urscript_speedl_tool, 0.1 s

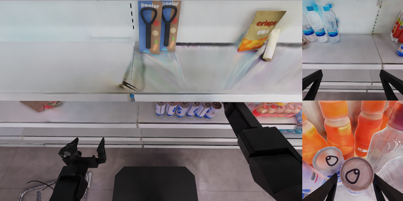R 418 603 437, 32 46 83, 93 1 -36, 59. L -242 531 129, -1 35 94, 100 1 0, 99. Base. Camera 717, 0 86 51, 100 0 0

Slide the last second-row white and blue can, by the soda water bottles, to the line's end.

speedl(in_tool([-0.006, 0.002, 0.003, 0.00, 0.00, 0.00]), a=5) # right
rq_move(104) # right
speedl(in_tool([0.000, 0.000, 0.000, 0.00, 0.00, 0.00]), a=5) # left
rq_move(2) # left
set_base([0.000, 0.000, 0.00])
